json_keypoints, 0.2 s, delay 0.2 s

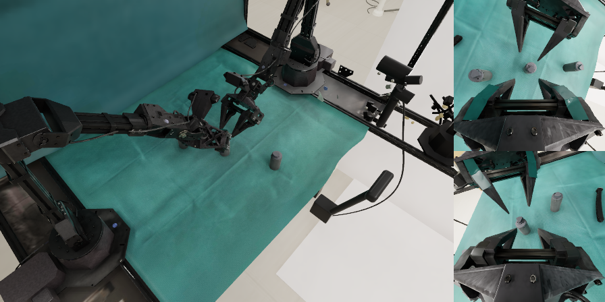R -19 -41 69, -3 86 -51, 97 -9 -21, 53. L -36 37 89, 3 -56 -83, -91 -36 21, 59. Camera -445 408 775, 42 -44 -80, -73 -69 0
{"right": {"points": [-15.2, -143.9, 130.5, -54.4, -37.4, 77.1, 16.7, -44.1, 61.6]}, "left": {"points": [-39.6, 104.2, 188.7, -71.6, 23.0, 97.3, 0.5, 51.8, 80.9]}}

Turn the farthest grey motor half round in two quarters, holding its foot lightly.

{"right": {"points": [8.9, -114.4, 172.3, -23.7, -12.3, 106.9, 44.9, -30.1, 86.4]}, "left": {"points": [2.7, 164.8, 165.0, -37.1, 72.2, 88.6, 39.3, 87.9, 71.5]}}
